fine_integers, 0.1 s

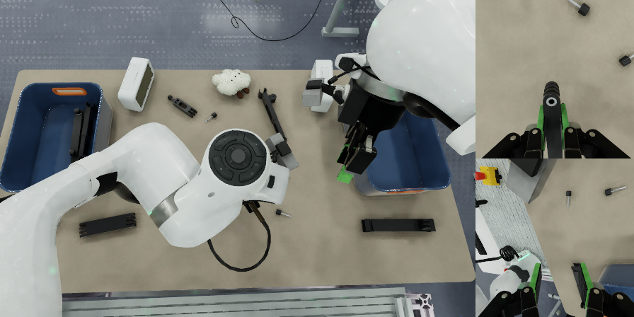R 460 -224 201, -49 15 -86, 80 -32 -51, 51. L 459 -20 67, 16 -3 -99, -84 -53 -12, 20. Camera 300 3 717, 33 -4 -94, -2 -100 3
45955,-22371,20069,-22124,-15234,4645,5139,45918,-1998,6748,-26933,14958,-2481,2031

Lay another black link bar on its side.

45957,-22371,20112,-22127,-15238,4635,5074,47698,286,4011,-28772,12341,-64,0
